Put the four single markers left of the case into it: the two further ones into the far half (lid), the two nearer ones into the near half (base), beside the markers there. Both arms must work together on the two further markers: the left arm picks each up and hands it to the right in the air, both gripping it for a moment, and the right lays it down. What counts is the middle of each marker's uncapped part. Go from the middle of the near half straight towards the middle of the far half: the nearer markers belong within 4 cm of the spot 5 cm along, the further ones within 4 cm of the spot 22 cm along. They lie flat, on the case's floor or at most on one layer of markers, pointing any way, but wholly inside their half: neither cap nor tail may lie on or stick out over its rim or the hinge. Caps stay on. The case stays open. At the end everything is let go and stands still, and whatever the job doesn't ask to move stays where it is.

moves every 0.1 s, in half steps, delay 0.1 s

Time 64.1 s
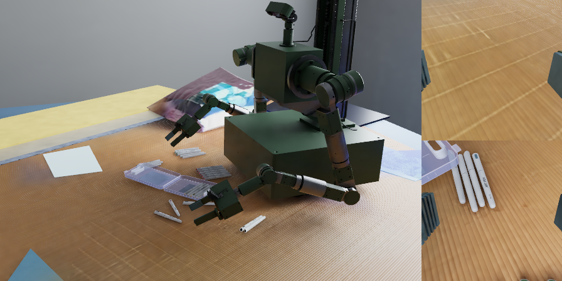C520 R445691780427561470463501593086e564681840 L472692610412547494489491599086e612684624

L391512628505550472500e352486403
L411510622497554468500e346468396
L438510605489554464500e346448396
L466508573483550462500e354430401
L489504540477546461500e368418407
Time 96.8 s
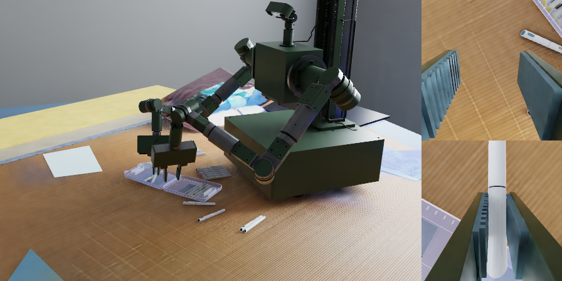C520 R437694695496590456401504516012e486664785 L460676643487593535594500534042e539642588

R464536677504556502490e547558619
R476526657506548504490e544544603
R487516624506536504490e536528581
R494508574504520504490e523516549
R497504530502506502490e510506520
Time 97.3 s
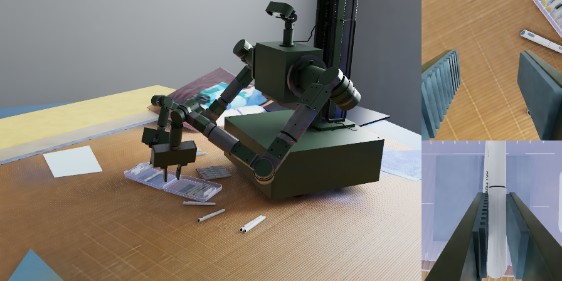C520 R431700731478591464414499552012e495675808 L460676643487593535594500534042e539642588

R500502506
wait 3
L502502500500502500500e500500500
L510510498498510500500e502504500
L520518498496518500500e506508500
L530526499494526500500e510510500
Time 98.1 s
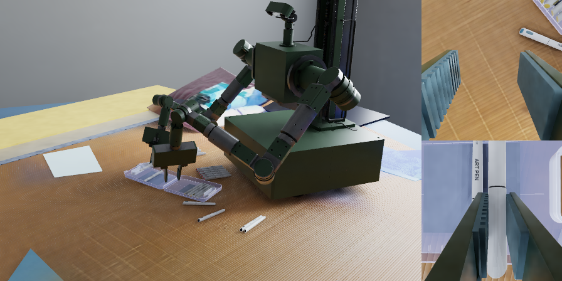C520 R431700731478591465414499552012e495676810 L462677642489593535596501527042e539643588

L540534497494534500500e512514500
L548538495494540498500e514518500
L554540495494544498500e516518500
L556542495496548498500e518520498
L560544493498552498500e520520498
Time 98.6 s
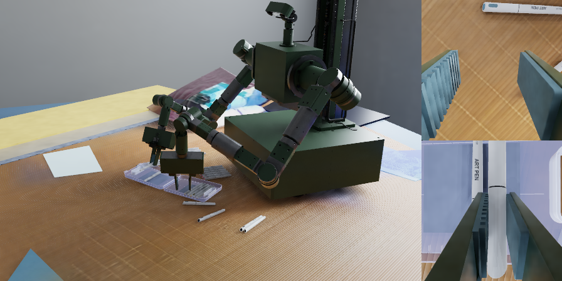C520 R431700731478591465414499552012e495676810 L474687641503595531599501488042e543647588

L562542493500552498500e520520498
L562538495500552496500e520520500
L562536495502550496500e520520500
L558532495504546496500e520520500
L554528493504542496500e520516498
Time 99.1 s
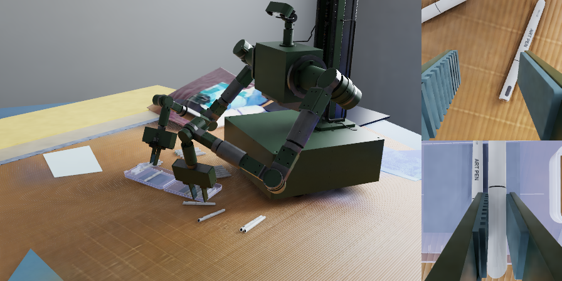C520 R431700731478591465414499552012e495676810 L490697640520594527583499444042e548652588

L546524495504538498500e516514500
L538518495504530498500e514512500
L528514497504522498500e510508500
L516508498502512498500e504504500
L506502498e502502500
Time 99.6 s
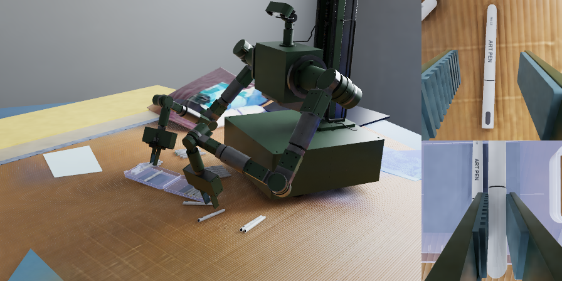C520 R431700731478591465414499552012e495676810 L498701639528593524566500425042e551655588

hold
hold
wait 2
R496506504 L500510502500500500492
R494514506 L498516502500502500492
R494516506 L498518500
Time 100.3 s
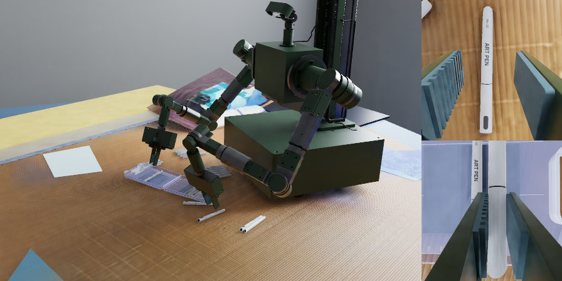C520 R430701731477591464414499552012e496676810 L499703639528593524565499424034e551655588

R496512504 L498512500
R498512502 L500512502
R498512502 L498512502
R498512502 L500512500
R498512502498502500490 L500512500
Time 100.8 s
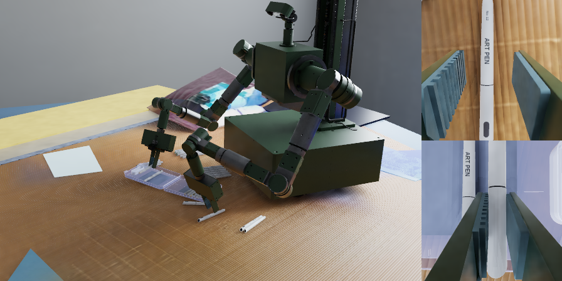C520 R429704732477591464415499552012e497676811 L498706639528593524565500424034e552656589

R498512502 L500512500
R500510502 L500510500
R500508502 L498508500
R498508502 L498506500
R498508500 L500506500
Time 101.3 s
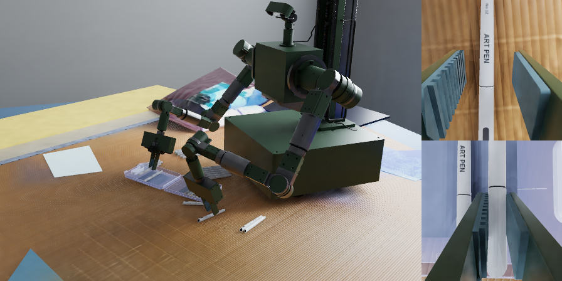C520 R429706732477590464415500553012e498677812 L498708639529593524565499424034e552657589

R500506500 L500508500
R500506502 L500508500
R500504502 L500504500
R500504500 L500504502
R500506500 L500506502
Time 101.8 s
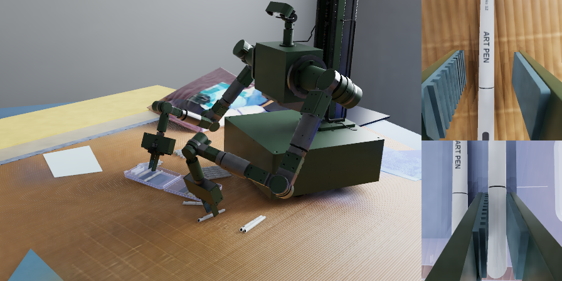C520 R429707733477590464415500553012e498677812 L498710639529593524565499424034e552657589

R500508500 L500506500
R500508500 L500506500
R500506500 L500506500
R500506500 L500506500
R500506500 L500504500
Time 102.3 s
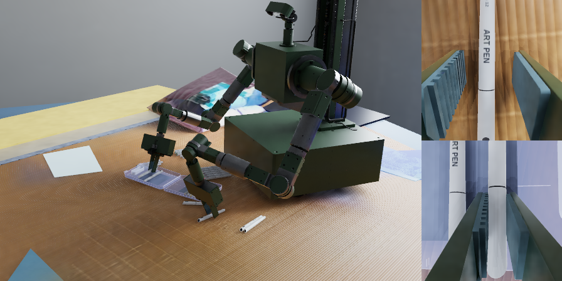C520 R428709732477590463415500553012e499678812 L498711639529593524565499424034e553657590

hold
hold
hold
hold
R500500500500500500514 L498500500500502500466
R500500500500500500510 L500500500500502500466
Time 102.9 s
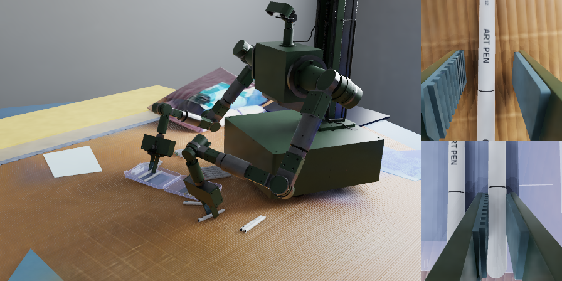C520 R429709732477590463415500553015e499678812 L498712639529593524565499424018e553658590

R500500500500500500506 L500500500500500500482
L500500500500500500489
L500500500500500500489
L500500500500500500489
hold
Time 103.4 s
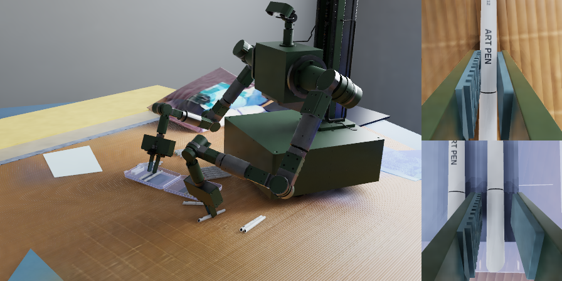C520 R429709733477590464415500553022e498677812 L498712639529593524565499424011e552657590

R500490500 L498490500
R498480500 L498480502
R488458508500500500514 L494464510
R480438512500500500514 L492450518
R468426519500500500529 L485442530
R459420523500500500524 L481442536
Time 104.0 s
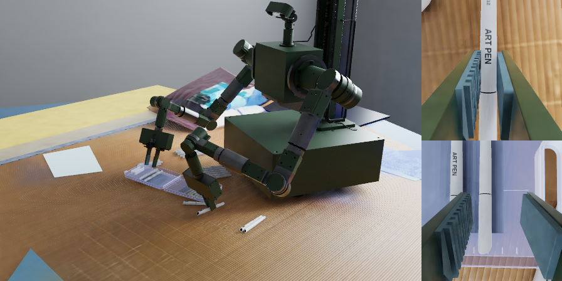C520 R425698735478591464415500552050e493674812 L497702642529593523565499424011e548655591

R457422525500500502534 L479444536
R459428523500500502524 L481448536
R472450515500500500513 L485464526e470470501
R482468510 L490478516e478472491
R492486506 L496488504
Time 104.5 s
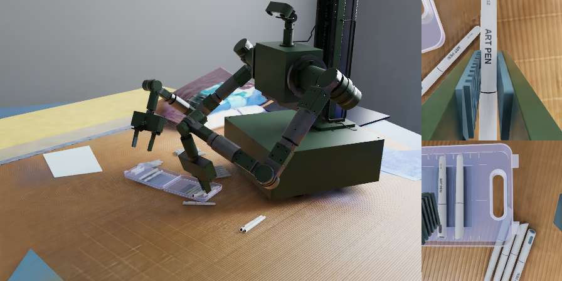C520 R417683740478591464415500552086e482667811 L493691650529593524564500423011e541650595

R496496502 L500496502
hold
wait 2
L490504512500498500490e494500512
L465512547502490500490e479504542
L436520591502480500490e462506579
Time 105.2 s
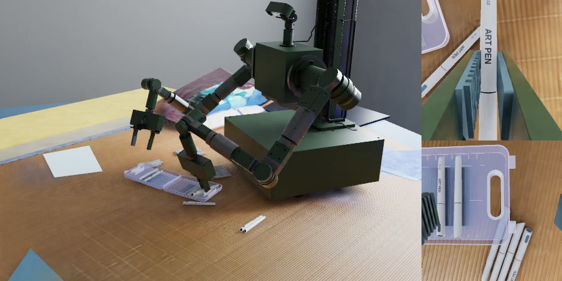C520 R416682740477591464415500552086e481666811 L488693657528593526569500427011e536649603

L419524626502474500490e451502609
L419524648502472500490e451496627
L428520654500474500490e457490633
L443514645500480500490e465484625
L461506617500484502490e476482599
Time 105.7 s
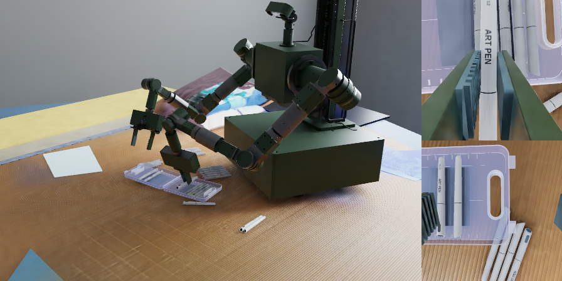C520 R416682740477590464415500552086e481666811 L470698690521593531583500444011e528648625

L478502574500490500490e487486562
L493500530e493492526
L500500506
hold
hold
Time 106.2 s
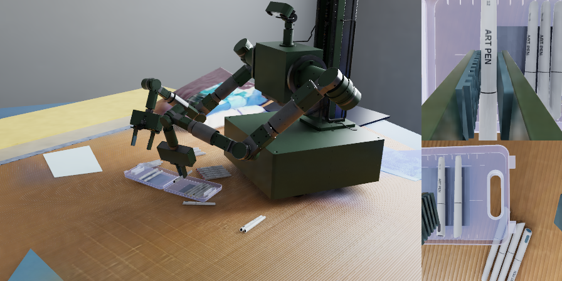C520 R416682740477590464415500552086e481666811 L468698699520593532585500447011e525646637

hold
L504510504
L508520508
L506516506
L506516506498500502490
L508522506
L510528508e504506494
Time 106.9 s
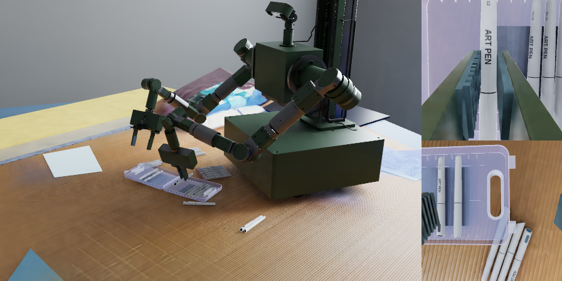C520 R416682740477591464415500552086e481666811 L469704701519593531585500447011e526648637

L508526506e502504494
L504524504
L502526502
L500522500
L500516500
